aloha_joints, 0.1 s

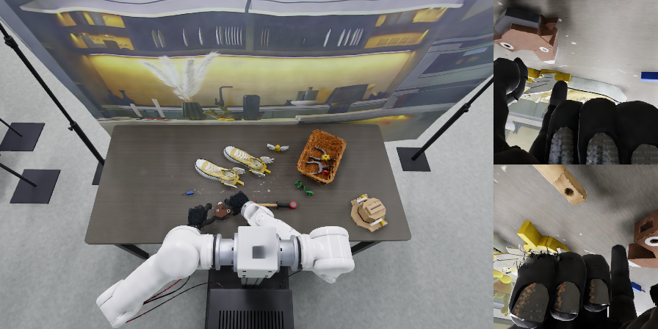R joints -92 -73 38 -102 -95 5 26, 295 91 35, -17 37 -91, -92 -39 1, 40, tips -6 -131 205, 0 -176 198, 2 -128 109, 15 -127 98, 24 -125 89. L joints 138 -42 -71 -116 47 18 29, 256 193 68, 26 -69 -67, 94 35 1, 39, tips -21 135 194, -11 178 190, -18 123 105, -6 123 92, 0 126 80. Camera -151 42 1347, 47 -2 -88, 0 -100 2
[2.402, -0.741, -1.236, -2.024, 0.817, 0.316, 0.511, 0.44, -0.021, 0.135, 0.194, -0.011, 0.178, 0.190, -0.018, 0.123, 0.105, -0.006, 0.123, 0.092, 0.000, 0.126, 0.080, -1.610, -1.274, 0.660, -1.786, -1.651, 0.089, 0.454, 0.44, -0.006, -0.131, 0.205, 0.000, -0.176, 0.198, 0.002, -0.128, 0.109, 0.015, -0.127, 0.098, 0.024, -0.125, 0.089]

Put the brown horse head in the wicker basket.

[2.402, -0.741, -1.236, -2.024, 0.817, 0.316, 0.511, 0.47, -0.021, 0.135, 0.194, -0.011, 0.178, 0.190, -0.018, 0.123, 0.105, -0.006, 0.123, 0.092, 0.000, 0.126, 0.080, -1.608, -1.295, 0.647, -1.733, -1.664, 0.102, 0.419, 0.46, -0.006, -0.131, 0.205, 0.000, -0.176, 0.198, 0.002, -0.128, 0.109, 0.015, -0.127, 0.098, 0.024, -0.125, 0.089]
